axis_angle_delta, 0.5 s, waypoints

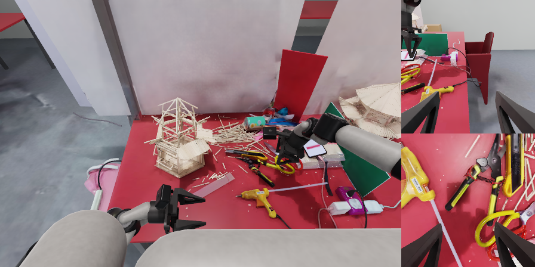R 504 -227 141, 7 25 -97, 97 -24 1, 54. L 280 59 197, 1 -100 -1, -100 -1 0, 59. Base. Camera 63 62 720, 70 0 -72, 0 -100 0

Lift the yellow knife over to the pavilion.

right position: 0.0 0.0 0.0; rotation: 0.20 -0.47 -0.86 0.1; gripper: 5.5
left position: 0.0 0.0 0.0; rotation: 0.16 0.47 0.87 0.2; gripper: 6.0
base: 2.4 0.5 0.0
